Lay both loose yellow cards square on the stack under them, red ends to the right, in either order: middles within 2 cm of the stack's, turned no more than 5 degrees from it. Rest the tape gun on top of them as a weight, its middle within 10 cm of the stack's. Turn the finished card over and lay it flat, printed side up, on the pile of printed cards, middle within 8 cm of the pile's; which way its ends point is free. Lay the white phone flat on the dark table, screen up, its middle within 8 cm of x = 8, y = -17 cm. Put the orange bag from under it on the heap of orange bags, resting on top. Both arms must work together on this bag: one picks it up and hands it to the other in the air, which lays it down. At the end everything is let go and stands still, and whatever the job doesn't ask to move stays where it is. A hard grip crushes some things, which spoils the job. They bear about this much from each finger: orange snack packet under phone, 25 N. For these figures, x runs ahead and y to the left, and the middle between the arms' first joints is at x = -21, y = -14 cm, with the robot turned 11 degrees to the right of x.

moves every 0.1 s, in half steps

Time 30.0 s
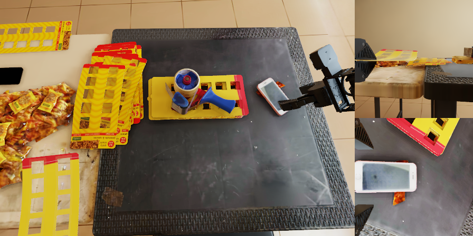C567 R597673342478591536585500553092e654606257 L417673215488510599501599490002e456591134

hold
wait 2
L501492506501500492499
L502482512504500484499
L506460531509500465499
L508444544511498449499
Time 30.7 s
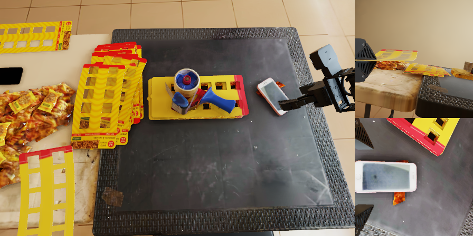C567 R597673342478591536585500553092e654606257 L417666220488508599521598495002e453589136

L515428567516496431499
L521416584519492418499
L528430607522484416499
L530450619519476420499
L538462631521476420499
